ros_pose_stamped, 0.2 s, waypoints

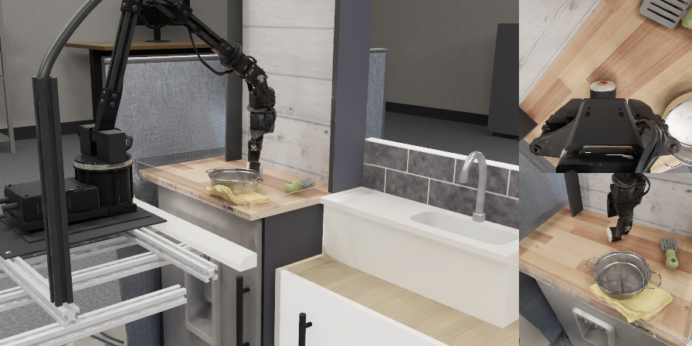R 347 28 56, 13 18 -98, -68 -70 -22, 48. Camera -426 -921 322, 62 75 -25, 77 -64 1
pose: {position: {x: 0.3472, y: 0.0277, z: 0.0555}, orientation: {x: -0.920, y: 0.375, z: -0.027, w: 0.107}}
gripper: {position: 0.0480}

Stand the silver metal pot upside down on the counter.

pose: {position: {x: 0.3331, y: 0.0015, z: 0.0668}, orientation: {x: -0.893, y: 0.428, z: 0.019, w: 0.140}}
gripper: {position: 0.0478}
